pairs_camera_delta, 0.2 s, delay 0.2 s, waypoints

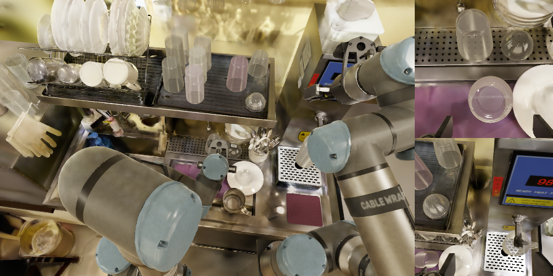R 325 -108 704, 1 5 100, 100 3 -1, 88. L 39 119 1031, 5 12 99, 99 12 -7, 88. Camera 1090, 1 -53 -85

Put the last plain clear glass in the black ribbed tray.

L: position x=+0 y=+1 z=+11 rotation rx=-0.3 ry=-0.1 rz=+0.6 grip=-1
